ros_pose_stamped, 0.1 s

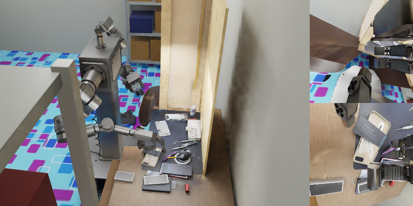R 325 -322 49, 1 -12 -99, -88 47 -7, 122, tips -60 -29 152, -101 -167 146, -77 -188 143, -6 -90 64. L 181 204 111, 22 -2 -98, 71 -68 17, 21, tips -57 92 118, -57 116 114, -34 141 123, -11 105 31. Camera 494 -1623 1291, -8 82 -56, 99 10 0
right_pose: {position: {x: 0.3246, y: -0.3215, z: 0.0485}, orientation: {x: 0.512, y: -0.857, z: 0.054, w: 0.023}}
right_gripper: {position: 0.1216}
right_thumb: {thumb_x: -0.0602, thumb_y: -0.0291, thumb_z: 0.1517}
right_index: {index_x: -0.1007, index_y: -0.1666, index_z: 0.1464}
right_middle: {middle_x: -0.0770, middle_y: -0.1878, middle_z: 0.1426}
right_ring: {ring_x: -0.0057, ring_y: -0.0900, ring_z: 0.0636}
left_pose: {position: {x: 0.1810, y: 0.2037, z: 0.1109}, orientation: {x: 0.912, y: 0.396, z: 0.098, w: 0.053}}
left_gripper: {position: 0.0212}
left_thumb: {thumb_x: -0.0571, thumb_y: 0.0922, thumb_z: 0.1184}
left_index: {index_x: -0.0571, index_y: 0.1162, index_z: 0.1143}
left_middle: {middle_x: -0.0341, middle_y: 0.1414, middle_z: 0.1231}
left_ring: {ring_x: -0.0113, ring_y: 0.1048, ring_z: 0.0313}

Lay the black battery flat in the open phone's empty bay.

right_pose: {position: {x: 0.3237, y: -0.3213, z: 0.0465}, orientation: {x: 0.510, y: -0.858, z: 0.055, w: 0.025}}
right_gripper: {position: 0.1240}
right_thumb: {thumb_x: -0.0601, thumb_y: -0.0295, thumb_z: 0.1517}
right_index: {index_x: -0.1001, index_y: -0.1658, index_z: 0.1466}
right_middle: {middle_x: -0.0764, middle_y: -0.1870, middle_z: 0.1428}
right_ring: {ring_x: -0.0057, ring_y: -0.0901, ring_z: 0.0639}
left_pose: {position: {x: 0.1810, y: 0.2038, z: 0.1108}, orientation: {x: 0.912, y: 0.396, z: 0.098, w: 0.053}}
left_gripper: {position: 0.0224}
left_thumb: {thumb_x: -0.0571, thumb_y: 0.0927, thumb_z: 0.1178}
left_index: {index_x: -0.0569, index_y: 0.1154, index_z: 0.1138}
left_middle: {middle_x: -0.0339, middle_y: 0.1409, middle_z: 0.1229}
